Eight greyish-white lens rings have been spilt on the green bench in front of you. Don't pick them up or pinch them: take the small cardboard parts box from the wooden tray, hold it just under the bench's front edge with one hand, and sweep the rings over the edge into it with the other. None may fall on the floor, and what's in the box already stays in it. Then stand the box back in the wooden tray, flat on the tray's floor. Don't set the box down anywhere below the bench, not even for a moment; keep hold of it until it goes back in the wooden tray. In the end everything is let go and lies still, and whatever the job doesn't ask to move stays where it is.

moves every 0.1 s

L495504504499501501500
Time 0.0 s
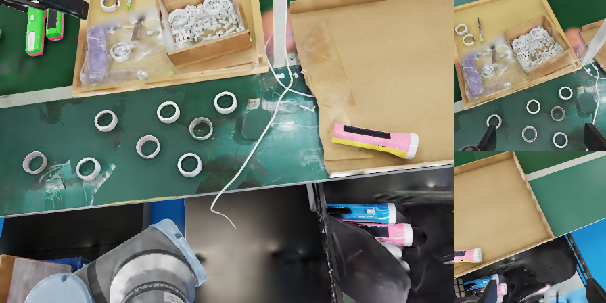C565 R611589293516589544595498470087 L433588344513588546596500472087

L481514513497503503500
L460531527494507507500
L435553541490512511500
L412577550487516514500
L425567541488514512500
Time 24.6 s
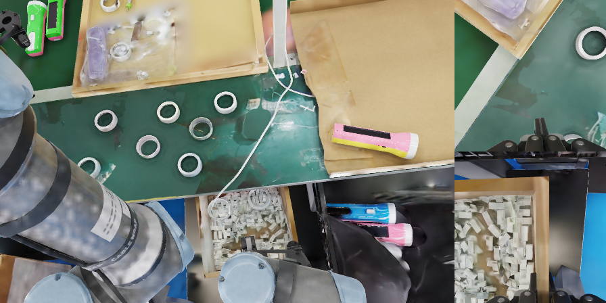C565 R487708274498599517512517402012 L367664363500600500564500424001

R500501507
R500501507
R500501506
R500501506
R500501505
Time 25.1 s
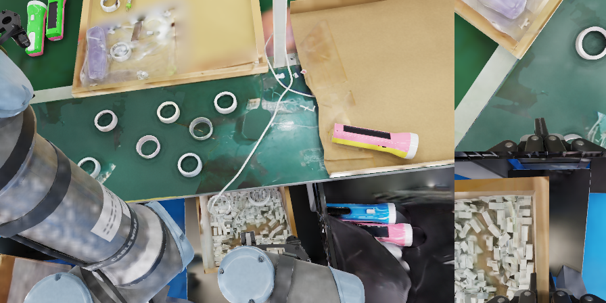C565 R487707276498599517512517402012 L367664363500600500564500424001

R500501505
R500501505
R500501504
R500501504
R500501504
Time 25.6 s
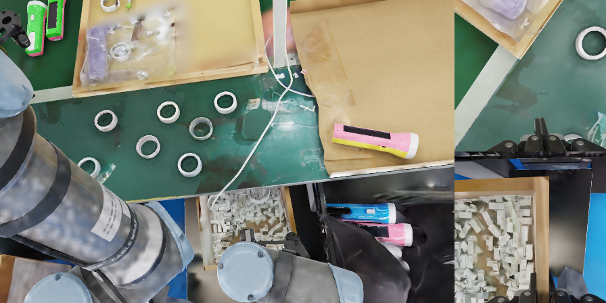C565 R486707278498599517512517402012 L367664363500600500564500424001

R500501504
R500501504
R500501504
R500502504
R500502504
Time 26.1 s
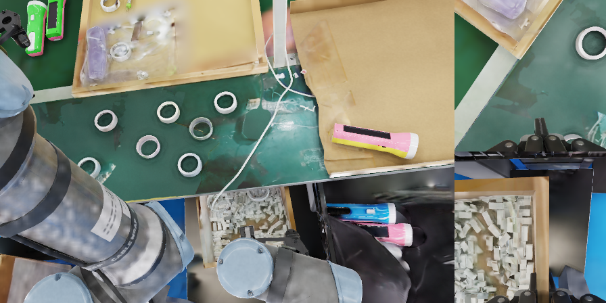C565 R486707279498599517512517402012 L367664363500600500564500424001

R500502504
R500501503
R500501502
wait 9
L510502501500504500500
L537508501499515501500
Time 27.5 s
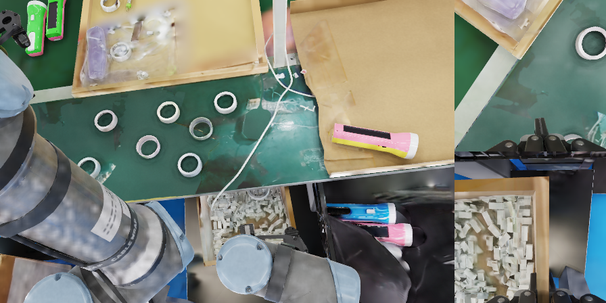C565 R486708280498599516512517402012 L368664363500600500564500423001

L576517497499531502500
L617526488500548502500
L603523488500543502500
L625529474500554502500
L638533457500562503500
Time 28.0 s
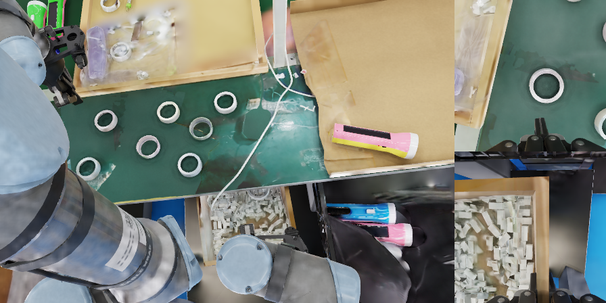C565 R486708280498599516512517402012 L397671360499600500527500404001

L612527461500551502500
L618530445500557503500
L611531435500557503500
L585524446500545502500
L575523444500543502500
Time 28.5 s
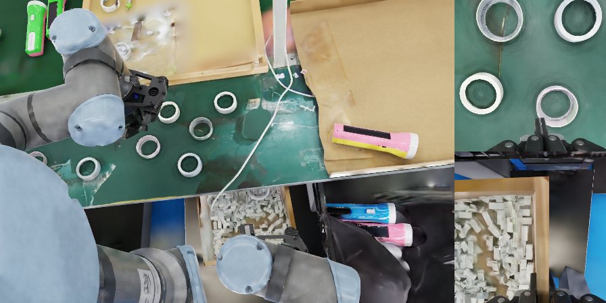C565 R486708280498599516512517402012 L429679346497600501474500403001

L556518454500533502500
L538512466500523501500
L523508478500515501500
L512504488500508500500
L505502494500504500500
